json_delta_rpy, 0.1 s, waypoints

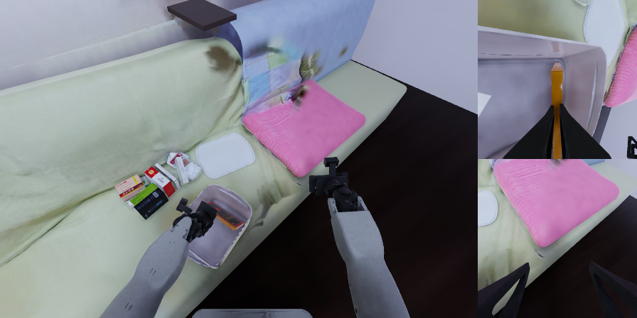R 605 -276 170, 80 -7 -60, 1 -99 13, 89. L 480 163 103, 54 -21 -81, 67 -47 57, 8. Base. Camera 160 60 888, 59 0 -80, 0 -100 1

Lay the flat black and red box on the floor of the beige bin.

{"right": {"position": {"x": 0.0, "y": 0.1, "z": 0.4}, "rotation": {"roll": 0.1, "pitch": 0.1, "yaw": 0.0}}, "left": {"position": {"x": 4.0, "y": 6.0, "z": -2.0}, "rotation": {"roll": 3.2, "pitch": -2.9, "yaw": 2.5}, "grip": 0.86}}
